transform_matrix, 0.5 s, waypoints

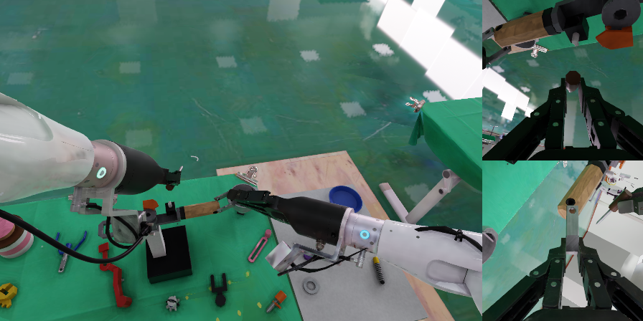R 566 -148 231, 63 69 -36, -3 49 87, 13. L 605 -19 265, 48 -32 -82, 35 92 -16, 14. Camera 220 -48 763, 63 -19 -75, -20 -98 7
right matrix: -0.777 -0.027 0.629 0.566 0.540 0.487 0.687 -0.148 -0.325 0.873 -0.364 0.231; gripper: 0.013
left matrix: -0.805 0.347 0.481 0.605 0.207 0.924 -0.322 -0.019 -0.557 -0.159 -0.815 0.265; gripper: 0.014

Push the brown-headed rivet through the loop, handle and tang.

right matrix: -0.779 -0.027 0.626 0.564 0.536 0.488 0.689 -0.137 -0.324 0.872 -0.366 0.225; gripper: 0.009
left matrix: -0.805 0.347 0.481 0.606 0.206 0.924 -0.322 -0.019 -0.556 -0.160 -0.815 0.265; gripper: 0.000
